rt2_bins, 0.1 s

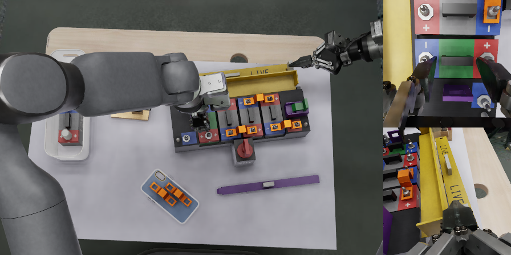R 586 -190 103, -6 85 -52, 100 7 -1, 0. L 443 19 88, 4 -24 -97, -99 -16 0, 47. Camera 108 43 1230, 26 1 -97, 4 -100 0

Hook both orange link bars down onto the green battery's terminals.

0 128 128 128 128 128 128 255 130 132 136 128 128 128 116
